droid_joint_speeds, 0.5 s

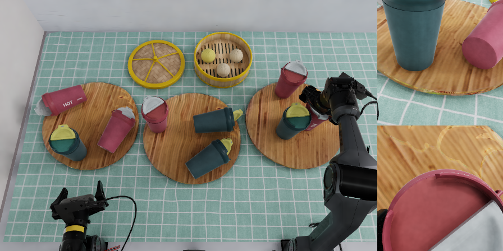R joints -11 110 -89 -8 58 36, 430 -403 129, 24 -23 -94, -68 -73 1, 88. L joints 7 -2 2 2 28 -7, 164 332 104, 90 15 -40, 20 -98 7, 100. Camera 6 1 969, 39 2 -92, 2 -100 -1

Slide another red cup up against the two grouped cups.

[0.00, -0.01, -0.01, 0.00, 0.03, 0.00, 0.00, 0.00, 0.00, 0.00, 0.00, 0.00, 0.00, 0.00]
